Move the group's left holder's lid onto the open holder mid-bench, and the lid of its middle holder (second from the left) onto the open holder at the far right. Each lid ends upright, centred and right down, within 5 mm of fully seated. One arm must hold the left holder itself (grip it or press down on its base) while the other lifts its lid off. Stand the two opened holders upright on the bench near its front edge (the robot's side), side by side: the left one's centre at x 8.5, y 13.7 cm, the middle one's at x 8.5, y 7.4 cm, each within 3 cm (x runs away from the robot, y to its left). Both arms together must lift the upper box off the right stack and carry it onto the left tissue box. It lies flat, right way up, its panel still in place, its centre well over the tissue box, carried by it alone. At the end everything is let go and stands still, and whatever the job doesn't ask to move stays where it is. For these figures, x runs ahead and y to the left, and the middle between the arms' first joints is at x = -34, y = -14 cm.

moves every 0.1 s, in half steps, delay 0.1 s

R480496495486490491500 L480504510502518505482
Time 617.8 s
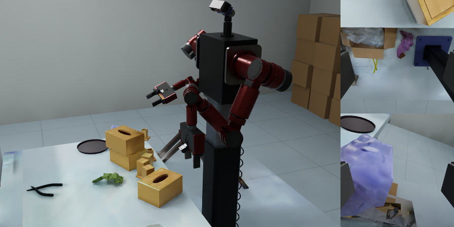C520 R468688815413538469457472586078e591652862 L522687604503600501466500594078e565664616

R460494488471478479500 L459510520503534510481
R450486485469470479500e344472672 L449512524504542512493
R445484487469470479500 L441512530505550515500
R445486489469470479500 L439512529503552516500
R444486491467470478500 L441514528504550514500
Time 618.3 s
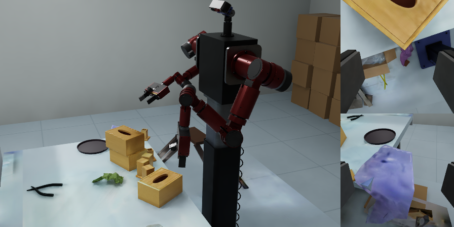C520 R458686811431541440438508578078e561646892 L509690610492600506503494600060e565663614

R443488493467470478500 L441514530505550515500
R443488495469472479500 L441514530505550515500
R448488486470482470500 L439514527504552514500
R452488479472490465500 L439512527503550516500
R473488457478508448500 L439512529505550517500
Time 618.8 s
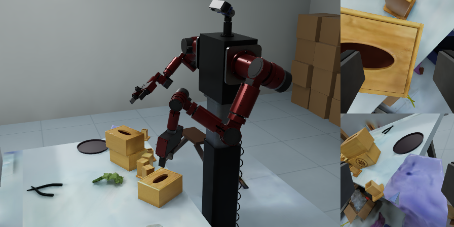C520 R445684805459530414433555551078e525631902 L491694619482597518556495583060e561658610

R490492439485524433500 L441514530505552515500
R507490437488528437500 L446510526504544512500
R512492441493528440500 L452508523502538511500
R508492467496514469500 L474504514502520507500
R499490491 L495500502
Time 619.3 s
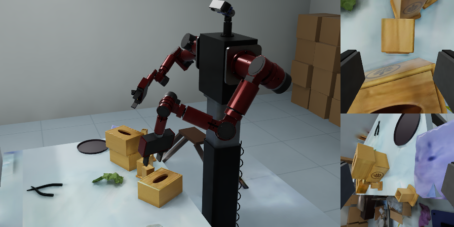C520 R445683792460545420483582554078e514628899 L478697625480594528582500557060e556652608

hold
hold
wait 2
R507500475497512471500 L497508503
R514500450495526443500 L496518505
R511486432492534432500 L495526509
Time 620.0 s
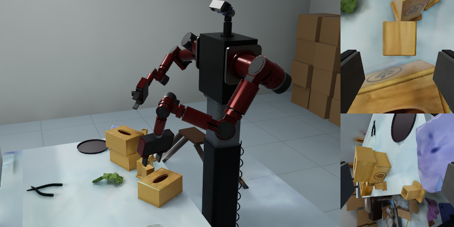C520 R447684789462550422501584554078e509627897 L478698626480594528582500557060e556652609

R513486422491538423500 L495530509
R517484415492536421500 L497528509
R520486414491536418500 L497526509
R523488411490538420500e436528424 L497524508
R526492409492540421500e450546419 L497520508
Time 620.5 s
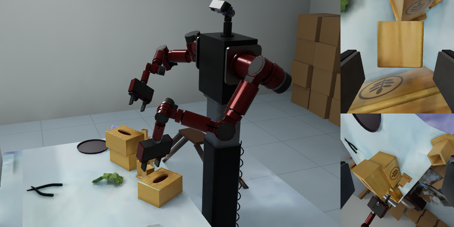C520 R451683769481568429576556533078e488625882 L476705627480594528582500557060e556654611

R542504398490538431500 L497520508
R548510394491536446500 L495520507
R557520397494530468500e496586414 L495520507
R562526401499524485500e517604409 L497518508
R573530401498524487500 L498518506
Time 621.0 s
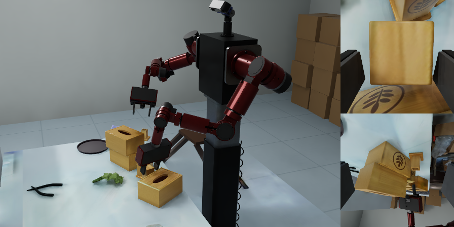C520 R463687742488571430599512495078e482642858 L475711629480594528582500557060e556655612

R572526398498524487500 L498518506
R571526402498522487500 L499510504501502498477
R569526401498522489500e554570383 L499504502501502498476
R558522419499518491500e558558402 L497500501500500500491
R550516435499514491500 L499500502499500502494
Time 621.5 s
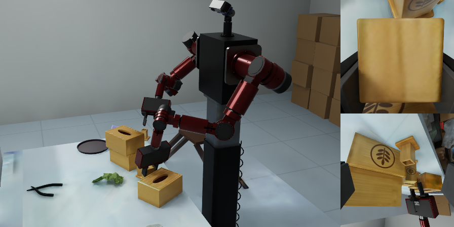C520 R478694718480572433596502473078e489659833 L475713630481594528582499557043e555655613

R527508465499508496500 L499500502500500500494
R512500489 L500500500500500500494
L500498500500500500504
hold
hold
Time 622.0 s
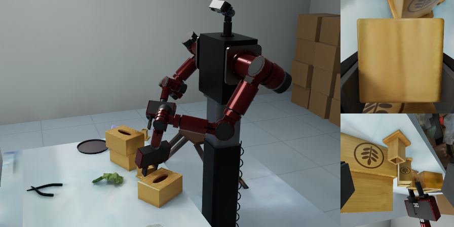C520 R482695714479572434595500470078e495663825 L475713630481594528582500557043e557657614

hold
R510508478498502499492 L514498509500476500500
R519516458496504501492 L528496518500454500500
R533524435493504502500 L540502537500458500500
R541530421493506502500 L542504549500466500500
R546532417493506502500e571524430 L540504554502480501500
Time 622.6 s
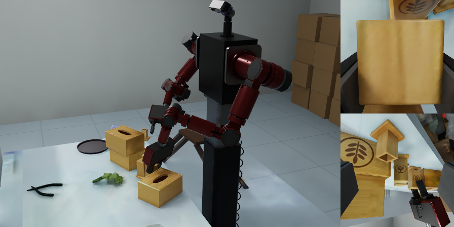C520 R486699704475569432594500466071e500665818 L481712634473594521562500578043e564664618

R546532417492506504500e580520431 L538502554502492501500
R541538425494508500500 L536502553500492500500
R531540437496506501500 L536502555501490498500
R521542448497506501500 L530502559503488499500
R516542455500506500500 L523502561502488501500
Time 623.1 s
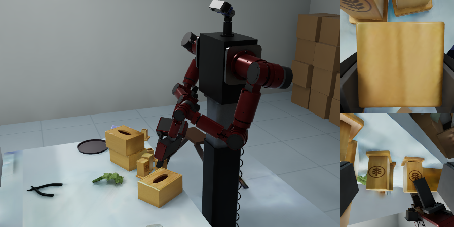C520 R494710683469564430591500459071e516667801 L491712650471594517551500586043e572673629

R511540462500506500500 L514502562500490500500
R508538467500506500500e544488458 L507500564500494500500
R504522482e528494476 L503500556502496501500
R506504496 L502500547503496499500
L501500526
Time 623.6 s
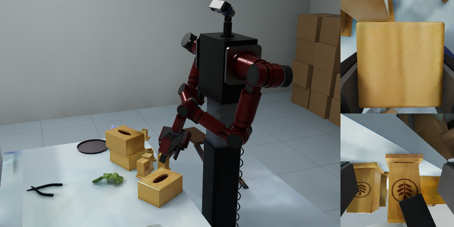C520 R496717677466565432590500455071e523665793 L493713663469594516545500589043e574675638

L499500508
hold
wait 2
R496510488
R492518476
R489518471
